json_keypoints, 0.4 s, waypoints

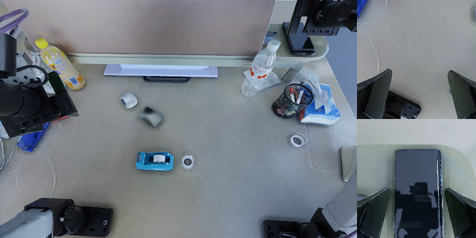R 612 -367 175, 83 -1 -56, -1 -100 0, 86. L 233 344 185, 44 26 -86, 50 -87 -1, 87. Camera 55 5 554, 46 6 -89, 6 -100 -3
{"right": {"points": [512.4, -366.4, 242.3, 612.5, -314.3, 175.3, 611.1, -420.5, 175.0]}, "left": {"points": [180.1, 313.0, 288.0, 259.2, 297.9, 184.2, 205.9, 390.6, 185.2]}}

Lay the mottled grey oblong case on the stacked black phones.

{"right": {"points": [499.2, -365.8, 295.8, 596.8, -311.6, 226.7, 597.6, -418.5, 226.5]}, "left": {"points": [180.3, 313.0, 288.3, 259.5, 297.8, 184.5, 206.2, 390.6, 185.4]}}
